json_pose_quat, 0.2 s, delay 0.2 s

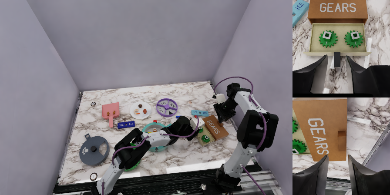R 333 -434 103, 16 3 -99, 24 -97 1, 36. L 278 -247 79, 24 -90 -37, -96 -26 0, 33. Camera -100 73 882, 65 -4 -76, -9 -100 -2
{"right": {"position": [0.333, -0.434, 0.103], "rotation": [0.007, -0.989, -0.123, -0.080], "gripper": 0.036}, "left": {"position": [0.278, -0.247, 0.079], "rotation": [0.340, 0.659, -0.503, 0.444], "gripper": 0.033}}

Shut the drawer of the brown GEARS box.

{"right": {"position": [0.338, -0.437, 0.084], "rotation": [0.009, -0.987, -0.136, -0.090], "gripper": 0.037}, "left": {"position": [0.279, -0.245, 0.060], "rotation": [0.340, 0.661, -0.504, 0.440], "gripper": 0.034}}
